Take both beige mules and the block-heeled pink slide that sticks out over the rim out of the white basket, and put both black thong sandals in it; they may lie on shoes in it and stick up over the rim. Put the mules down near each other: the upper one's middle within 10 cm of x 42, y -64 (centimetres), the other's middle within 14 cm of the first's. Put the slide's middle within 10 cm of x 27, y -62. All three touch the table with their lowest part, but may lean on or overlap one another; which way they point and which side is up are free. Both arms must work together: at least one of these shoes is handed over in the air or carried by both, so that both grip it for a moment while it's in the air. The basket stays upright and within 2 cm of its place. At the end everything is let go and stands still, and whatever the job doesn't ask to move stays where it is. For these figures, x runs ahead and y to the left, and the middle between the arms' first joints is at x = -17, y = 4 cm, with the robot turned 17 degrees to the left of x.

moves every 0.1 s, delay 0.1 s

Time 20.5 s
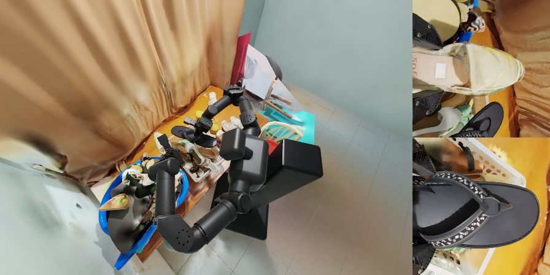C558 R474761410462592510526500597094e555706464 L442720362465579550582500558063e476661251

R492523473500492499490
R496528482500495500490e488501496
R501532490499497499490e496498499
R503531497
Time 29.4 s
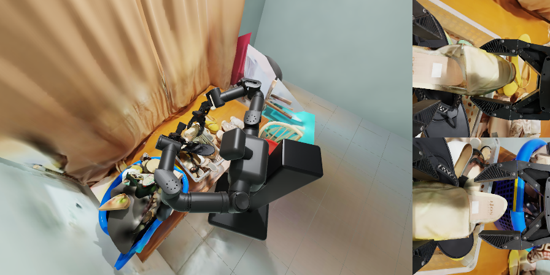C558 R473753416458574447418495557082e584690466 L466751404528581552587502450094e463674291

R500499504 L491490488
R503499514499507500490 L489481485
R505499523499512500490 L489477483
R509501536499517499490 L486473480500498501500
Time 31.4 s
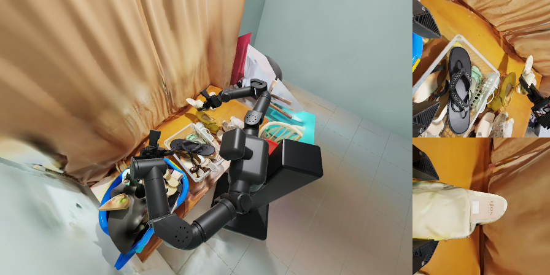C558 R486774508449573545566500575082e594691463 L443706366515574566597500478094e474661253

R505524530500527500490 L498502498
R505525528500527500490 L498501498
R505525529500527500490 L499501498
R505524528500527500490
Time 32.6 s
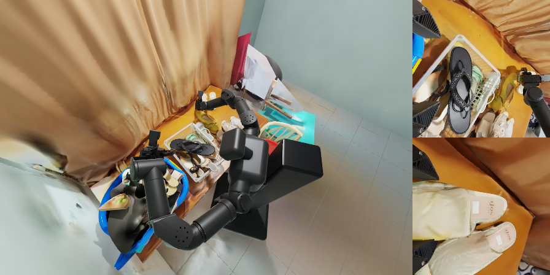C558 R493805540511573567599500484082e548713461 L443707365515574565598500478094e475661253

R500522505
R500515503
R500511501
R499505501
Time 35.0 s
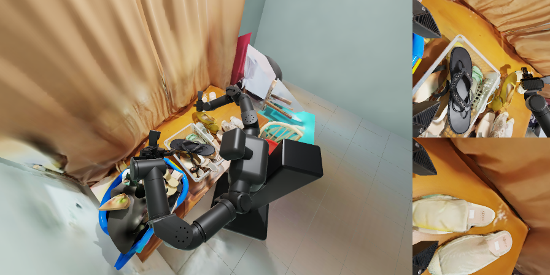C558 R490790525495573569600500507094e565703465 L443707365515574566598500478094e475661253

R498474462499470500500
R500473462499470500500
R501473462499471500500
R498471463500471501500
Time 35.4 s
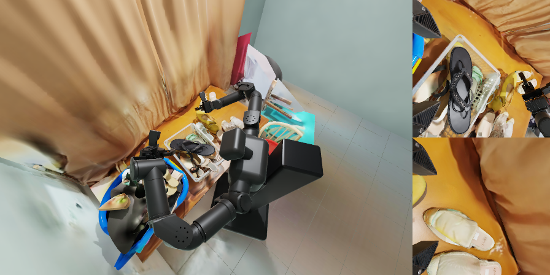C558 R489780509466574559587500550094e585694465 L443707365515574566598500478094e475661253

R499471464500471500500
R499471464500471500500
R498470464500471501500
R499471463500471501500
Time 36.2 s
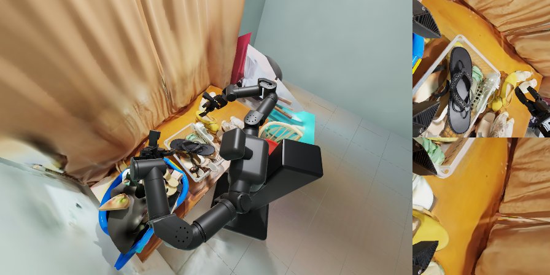C558 R487759475433573510515501599094e608685457 L443707365515574566598500478094e475661253

R497485451501471500500
R497487448500470501500e501492499
R498488448500471501500e497493501
R499491448500471500495
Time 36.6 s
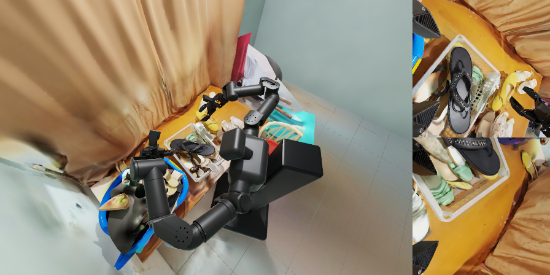C558 R486753454434572480472500596094e609683456 L443707365515574565598500478094e475661253

R498490447500470500495
R497490446500470500494
R496489446500471500500
R497489446500470500500
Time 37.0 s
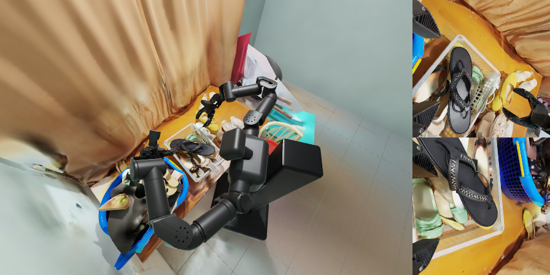C558 R486748432449573454433500575089e602684459 L443707365515574565598500478094e475661253

R497489446500470500500
R500493449499470500500
R503496450499470499500
R509501452499471497500
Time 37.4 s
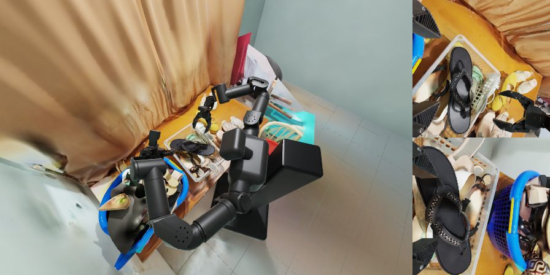C558 R487745411475573436408501538088e589688464 L443707365515574565598500478094e475661253

R512503452499470497500
R515506454499470496500
R517507453499471495500
R517508453499471495500
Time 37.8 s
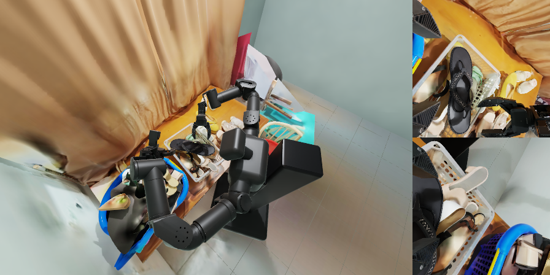C558 R493747392508573432400507496088e570694466 L443707365515574565598500478094e475661253

R518508453499470495500
R517507455499471495500
R516506457499472495500
R513506464499477496500
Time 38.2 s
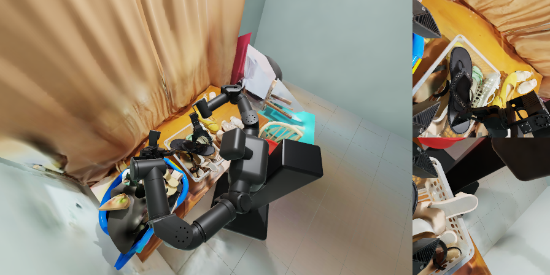C558 R501749374541570442412514455088e549701463 L443707365515574565598500478094e475661253

R511505470499481497500
R506503484500490498500
R501501495500497499500
R499501501
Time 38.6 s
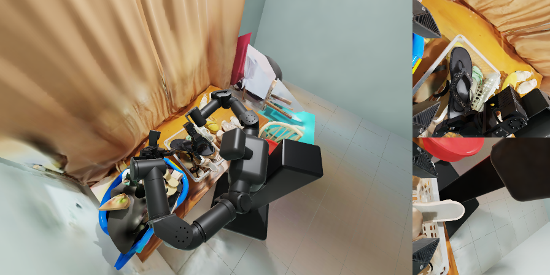C558 R504750367552569449421515441088e536704458 L443707365515574565598500478094e475661253

hold
hold
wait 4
R505508496
R509516491
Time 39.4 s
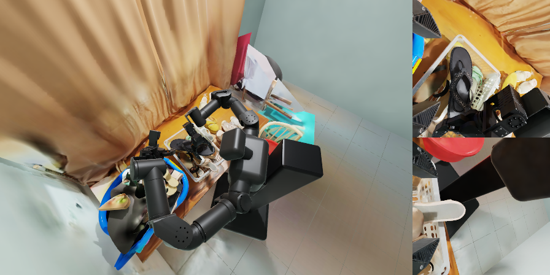C558 R504752366551569449421515441088e536705458 L443707365515574565598500478094e475661253

R516525486
R518529484
R521530482
R522530481
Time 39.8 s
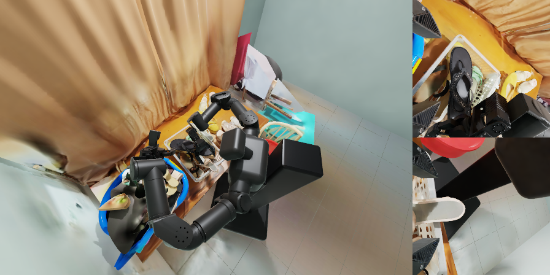C558 R509763360551569449421515441088e537709457 L443707365515574565598500478094e475661253

R522527482
R520524483
R517519485
R515516487
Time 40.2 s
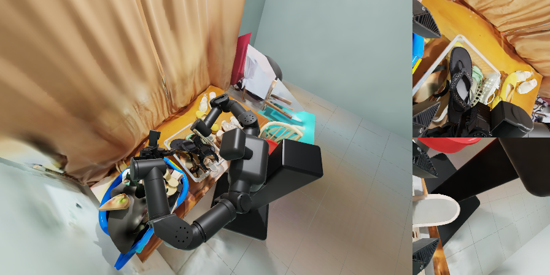C558 R516773354551569449421515441088e537713456 L443707365515574565598500478094e475661253

R511511491
R508507494
R504503497
R503501498
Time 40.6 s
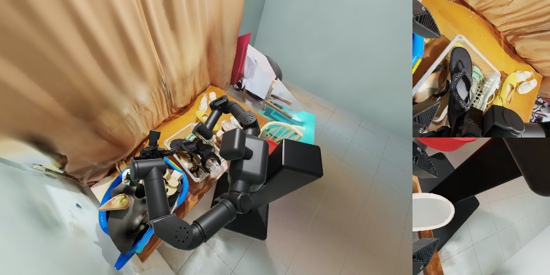C558 R519776352552569449421516441088e536715455 L443707365515574565598500478094e475661253

R502501498500501500460
R502502498500501500460
R502501499500500500460
R502500499500500500460
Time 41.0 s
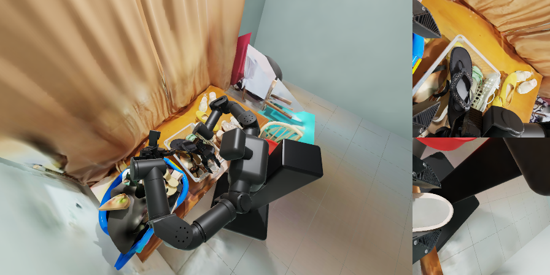C558 R519776351551569449421515441051e536716455 L443707365515574565598500478094e475661253

R502500499500500500460
R503500500500500499460
R506496498499500498460
R508492495498499498460
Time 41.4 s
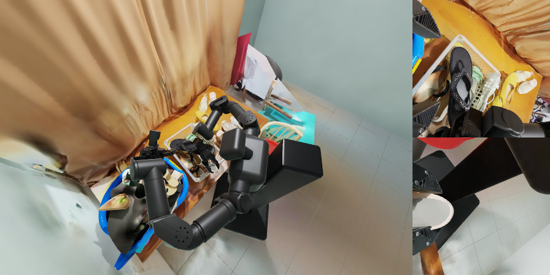C558 R519776351551569448420515442045e536716455 L443707365515574565598500478094e475661253

R511487491497499497460
R510483490497500498490
R508479490495500497490
R507476492493500496490
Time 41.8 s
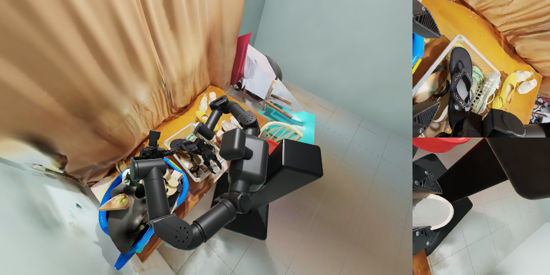C558 R524770347555564446421516440045e537715455 L443707365515574565598500478094e475661253

R505473495492500495490
R505471496491500494490
R502468497490501494490
R501467498490501493490
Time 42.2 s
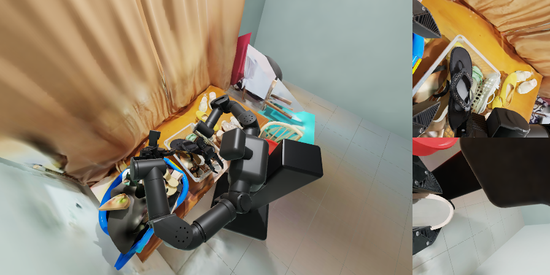C558 R526758345560551438423516438045e538714456 L443707365515574565598500478094e475661253

R501464497491500494490
R501462497492500495490
R500460499494500497490
R499459500496500498490
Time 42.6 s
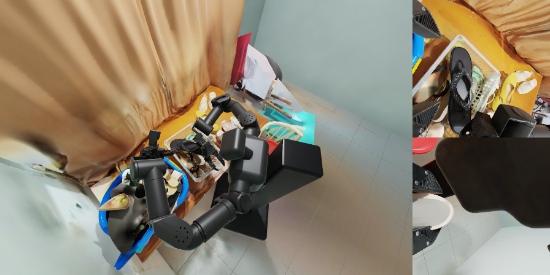C558 R527742344564538433424515436045e539712457 L443707365515574565598500478094e475661253

R498464501
R498470502
R499483502
R500494501
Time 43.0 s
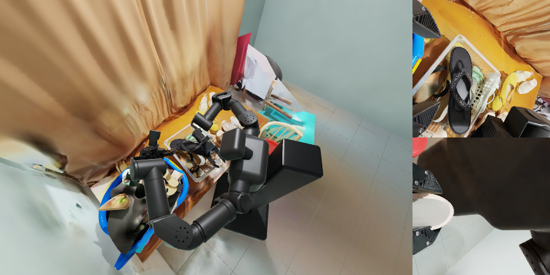C558 R526731344564537433424515436044e538708458 L443707365515574565598500478094e475661253

hold
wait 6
R495499510502507502490
R490498520505513504490
R484496531508520506490
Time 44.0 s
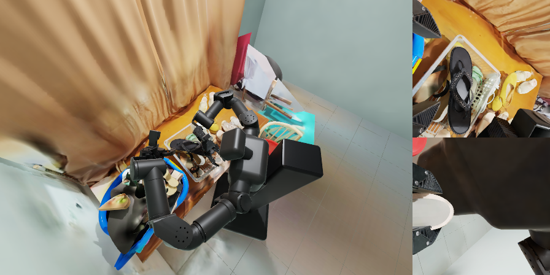C558 R524730349557541428419515444044e546704461 L443707365515574565598500478094e475661253

R481495536509523507490
R479495540510525508490
R479495542510526508490
R479495543510527508490
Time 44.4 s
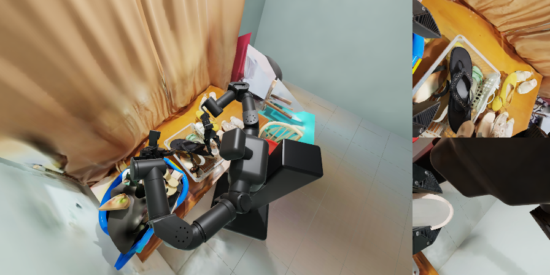C558 R516728364525555420403511478044e570693466 L443707365515574565598500478094e475661253

R479496544510527508490
R482497547509527506490
R484499551508528505490
R488502557506529503490
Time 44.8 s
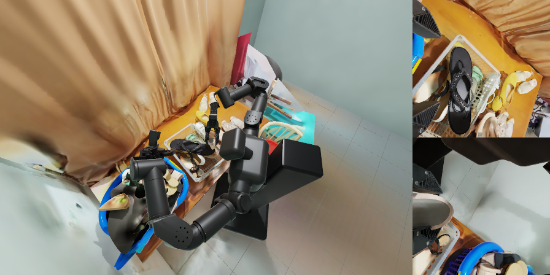C558 R508727383488566426402502518044e596684461 L443707365515574565598500478094e475661253

R493505561504529501490
R495507564502529499490
R496508566501529498490
R496508569501530498490
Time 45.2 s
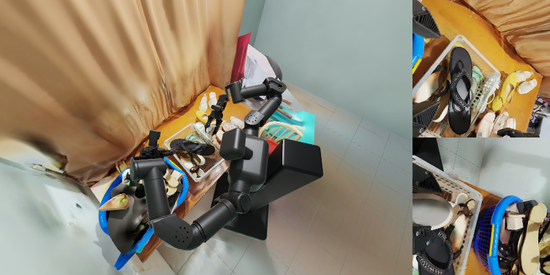C558 R505730409459569440418501557044e616679450 L443707365515574565598500478094e475661253

R497508568501530499490e524489475
R497509568501530499490e517489480
R498510568501530498490
R499510567501530498490
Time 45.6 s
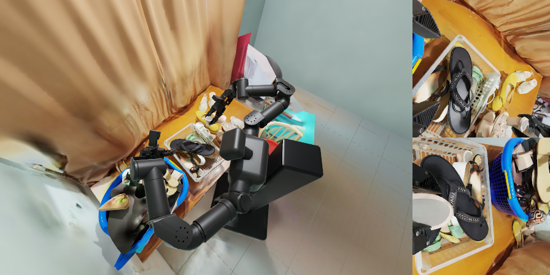C558 R502733437439570464450501586044e624676442 L443707365515574565598500478094e475661253

R499510567501529498490
R503512565500529497490
R506514563500529497490
R511518558499528497490
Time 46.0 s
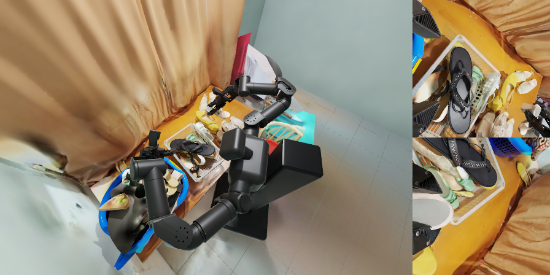C558 R502737464431572494491500600044e625675441 L443707365515574565598500478094e475661253

R515521555498528496490
R520524553497528495490
R522525552497528495490
R523526552497529495490
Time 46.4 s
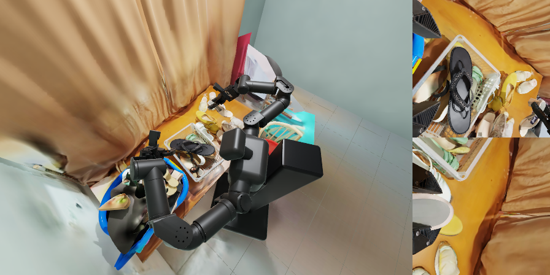C558 R510745486438576519533503594044e622675444 L443707365515574565598500478094e475661253

R522525551497528495490
R522526551497528495490
R522526551497528495490
R523527550496528495490e478501518
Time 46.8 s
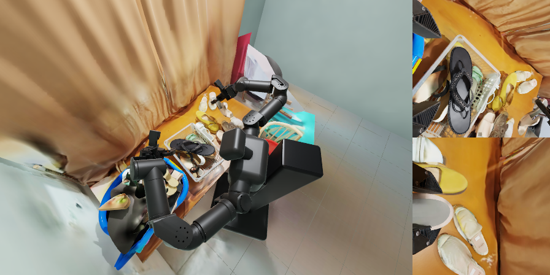C558 R518754508456581539569503572044e616676449 L443707365515574565598500478094e475661253

R523526551497529495490e476503519
R527528548497528496490
R527530543496527498490
R532533540495527499490
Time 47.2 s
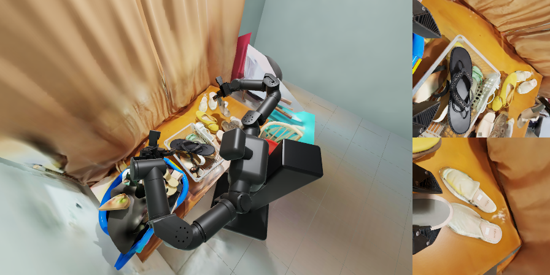C558 R528764527477585548592503538044e608679455 L443707365515574565598500478094e475661253

R533534536495527501490
R537536533495527502490
R538537531495526503490
R538536530495526502490
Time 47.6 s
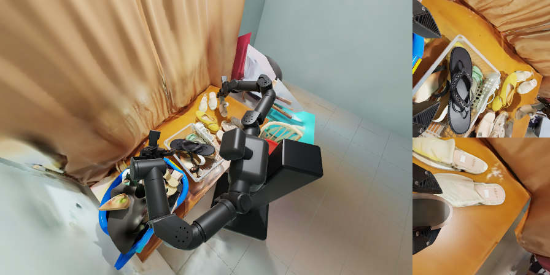C558 R540778541492588547600510500044e601684460 L443707365515574565598500478094e475661253

R537535530495525502490
R530536525496521502490
R526536521498517501490
R517535512498510500490
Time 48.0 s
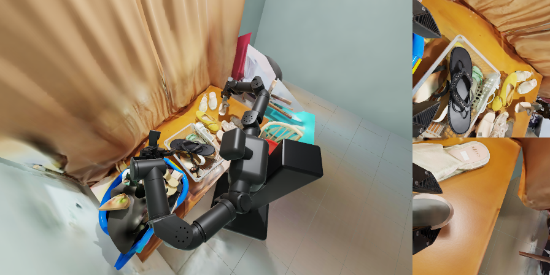C558 R551792551501591542594513468044e592691464 L443707365515574565598500478094e475661253

R512533507499505499490
R508528503
R506525501
R505518501
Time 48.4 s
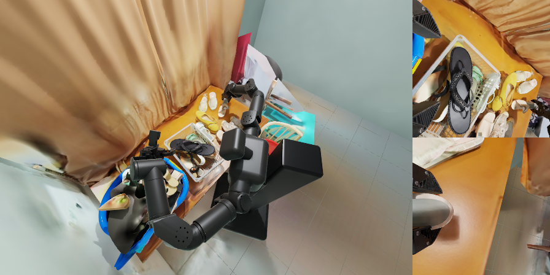C558 R553803553503591541592514464044e586696465 L443707365515574565598500478094e475661253

R505512500
R504506501
R504503501
R503501501
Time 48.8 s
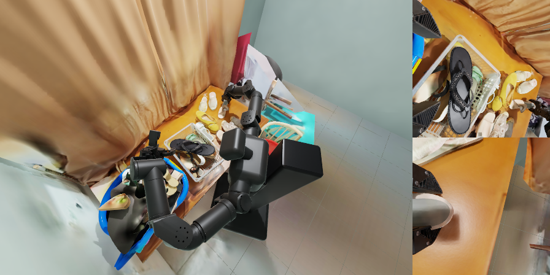C558 R553806553503591541592513464044e583698466 L443707365515574565598500478094e475661253

R503501501
R503501501
R502501500
hold
hold
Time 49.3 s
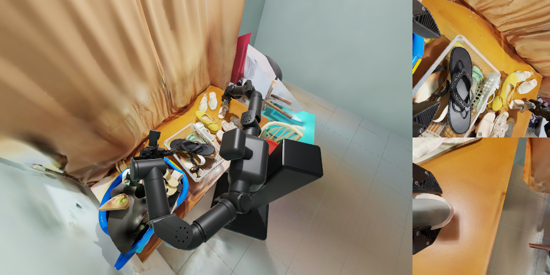C558 R554806553504591541592513464044e583698466 L443707365515574565598500478094e475661253

hold
R500499499500500500531
R500499499500500500530
R500499499500500500526
R500499500500500500511
